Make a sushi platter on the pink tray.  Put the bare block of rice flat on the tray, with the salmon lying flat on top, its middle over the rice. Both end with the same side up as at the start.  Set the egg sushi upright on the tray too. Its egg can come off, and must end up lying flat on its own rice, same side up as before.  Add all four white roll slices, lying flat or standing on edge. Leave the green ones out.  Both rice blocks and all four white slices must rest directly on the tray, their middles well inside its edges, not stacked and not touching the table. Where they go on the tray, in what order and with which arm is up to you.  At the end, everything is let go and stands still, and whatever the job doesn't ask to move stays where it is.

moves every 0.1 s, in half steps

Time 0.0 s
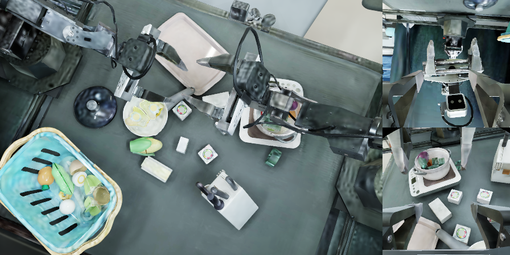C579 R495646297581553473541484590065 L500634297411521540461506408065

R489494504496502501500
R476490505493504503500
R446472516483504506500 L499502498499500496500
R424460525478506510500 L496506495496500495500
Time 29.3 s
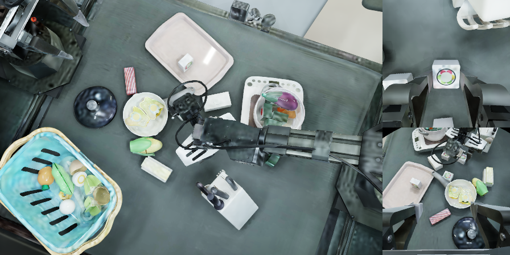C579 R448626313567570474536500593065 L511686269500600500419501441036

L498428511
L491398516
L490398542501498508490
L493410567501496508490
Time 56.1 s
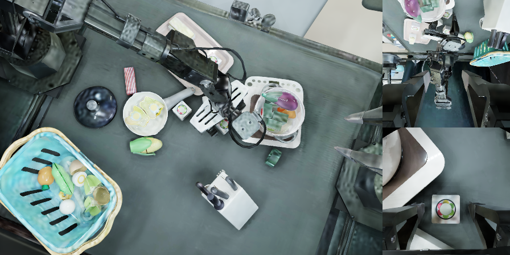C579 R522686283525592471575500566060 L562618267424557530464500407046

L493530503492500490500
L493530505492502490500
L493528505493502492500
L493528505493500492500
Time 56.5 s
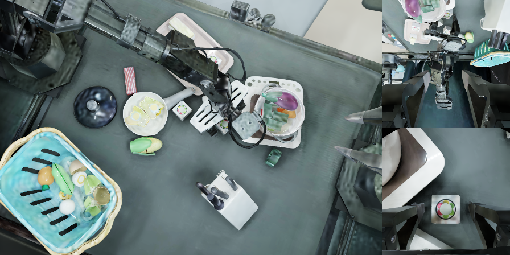C579 R522687283525592471575500566060 L562618268424557530464500407046

L493528503493500492500
L493528505493502492500
L493530505492502490500
L493528503493500492500
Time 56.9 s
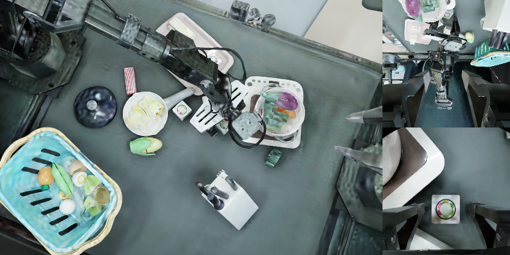C579 R522687283525592471575500566060 L562618268424557530463500407046

L493528503493500492500
L491528504493500492500
L493528503494500489500
L493528503494500489500
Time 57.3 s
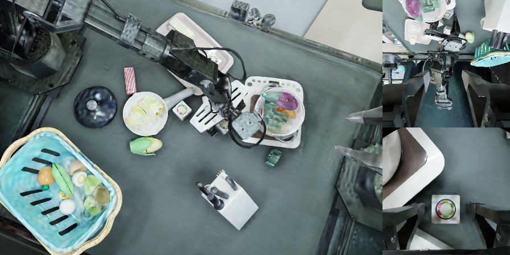C579 R522687283525592471575500566060 L562618268424557530463501407046

L492528501493500492500
L490528502493500492500
R501500502500500500460 L491526504493500492500
R501500502500500500460 L493528503493500492500
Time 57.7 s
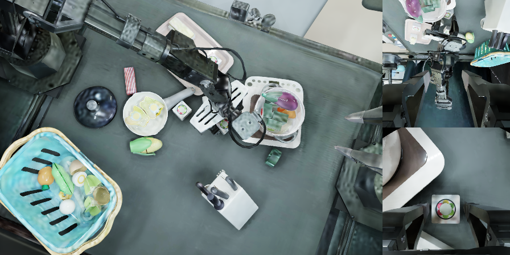C579 R522687283525592471576500566041 L562618268424557530463501407046

R501500502500500500460 L492528501491500493500
R501500502500500500465 L493528503493500492500
R501500502500500500465 L493528505493500492500
R501500502500500500465 L493528505492502490500
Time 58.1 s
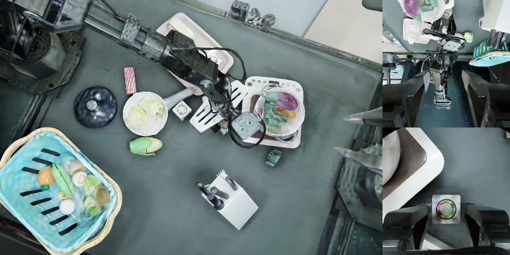C579 R522687283525592471576500565036 L562618267423557530464500407046

R501484502 L493528505492502490500
R500470500 L493530505493500492500
R502440499 L493528503493500492500
R506408500 L493528505493502492500
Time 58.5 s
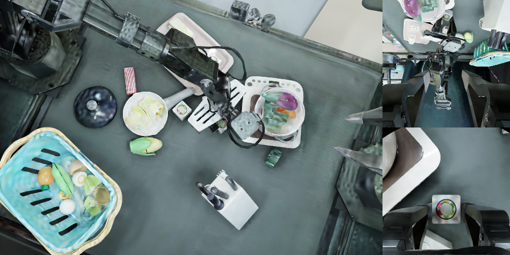C579 R520684283521594472576502565036 L562618268424557530464500407046

R511394502497498493490 L493528505492502490500
R511398506497498493490 L493528503493500492500
R492428541497496493490 L492528501493500492500
R476452578497492493490 L491528504493500492500
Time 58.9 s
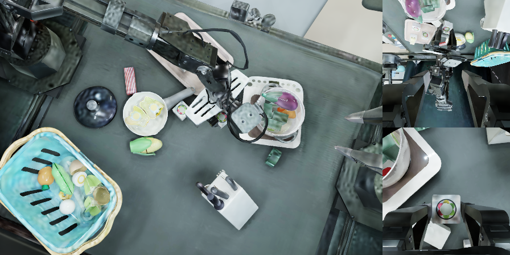C579 R518673286522593471576502565036 L562618268424557530463500407046

R458470619498490494490 L490528502493500492500
R446478638499488496490 L492528501493500492500
R447482631499488496490 L492528501493500492500
R450486615499488496490 L492528501492500490500
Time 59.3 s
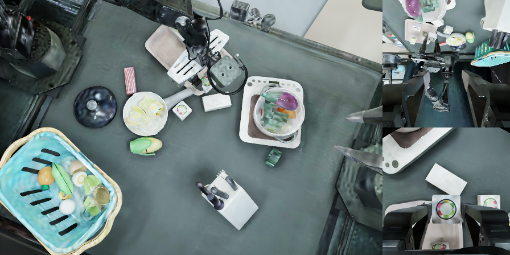C579 R509671309525593473573501569036 L562618268424557531463500407046

R467500570499492496490 L492528501492500490500
R484512536499494496490 L492528501493498492500
R495532510 L490528502493500492500
R500544504 L491528504493500492500
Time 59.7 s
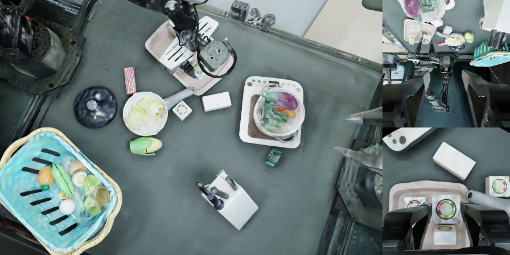C579 R506674315527592473571500570036 L562618268424557530463500407046

R501556502 L493528505493500492500
R499560503 L493528503493500492500
R499550503 L493530505492502490500
R499540503 L493530505492502490500
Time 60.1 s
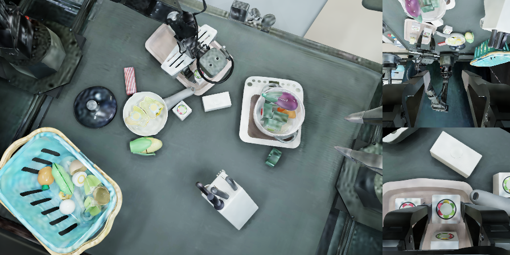C579 R506683315528592473571499570036 L562618268424557530463500407046

R499526503 L493528503493500492500
R499518503 L492530501493500492500
R499510503 L493528503493500492500
R499508503 L493530503492500490500
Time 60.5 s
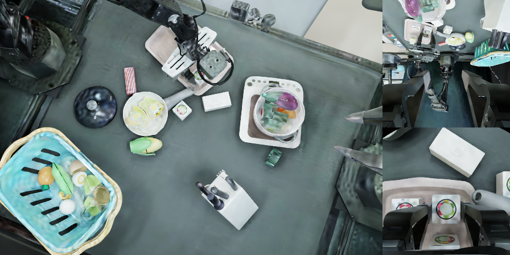C579 R506685315528592473571499570036 L562618268424557530463500407046

R499506503 L493530503492500490500
R499506503 L493528503493500492500
R499504503 L493528503493500492500
R499504503 L493528505494500489500
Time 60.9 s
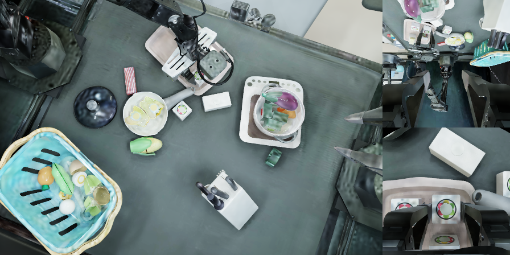C579 R506685315528592473571500570036 L562618267424557530464500407046

R499502503 L493530503492500490500
R499502503 L493528505493500492500
R499504503 L491526505493500492500
R499504503 L491528505493502492500
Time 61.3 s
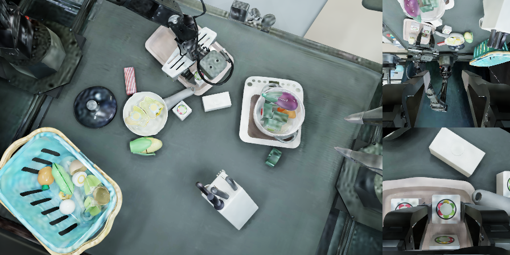C579 R506685315528592473571500570036 L562618267424557530464500407046

R499502503 L493528505495502491500
R499502503 L493528505493502492500
R499502503 L492530501492500490500
R499504503 L493528503492500490500
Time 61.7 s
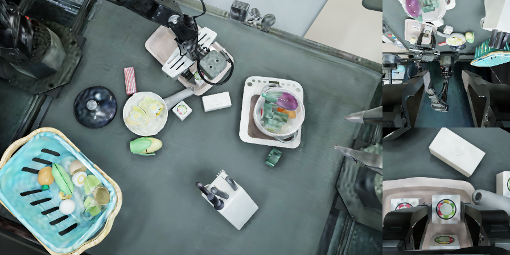C579 R506685315527592473571500570036 L562618268424557530463500407046

R499504503 L493528503493500492500
R499502503 L492528501493500492500
R499502503 L491528504493500492500
R499502503 L493528503495500491500
R499502503498500501514 L493528503493500492500
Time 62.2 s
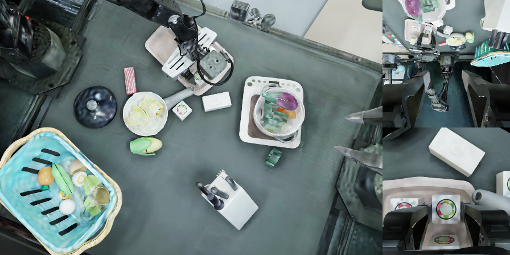C579 R506685315527592473571500570036 L562618268424557530463500407046

R500502504498500501511 L491528504493500492500
R499502503501500502509 L491528504493500492500
L493530503492500490500
L493528503493500492500
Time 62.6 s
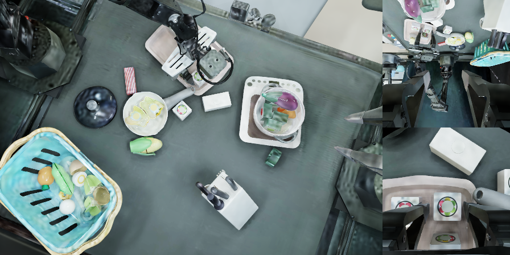C579 R506685316527592473571500570045 L562618267424557530464500407046

L493528505493500492500
R501488497 L493528505494500489500
R502472499 L493530505492502490500
R503442497 L493528505493502492500
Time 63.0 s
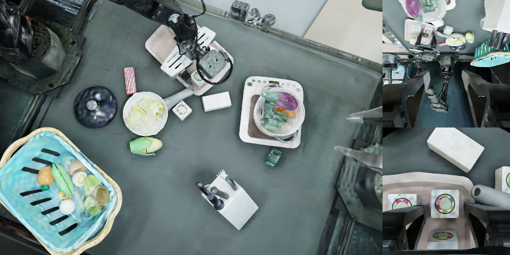C579 R504685316524593473571502571045 L562618268424557530463501407046

R509412495 L492528501493500492500
R501408470513502506500 L491528504493500492500
R488420447523504517500 L490528502493500492500
R475448417534510528510 L492528501493500492500
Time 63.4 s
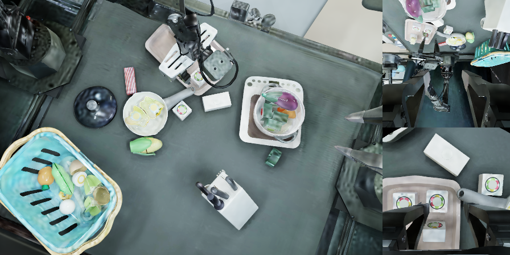C579 R502673311516597481569503572047 L562618268424557531463501407046

R471466406540510532510 L490528502493500492500
R477498428533508526509 L493528503492500490500
R485520450524508519500 L492528501493500492500
R498524479514504508500 L492528501493500492500
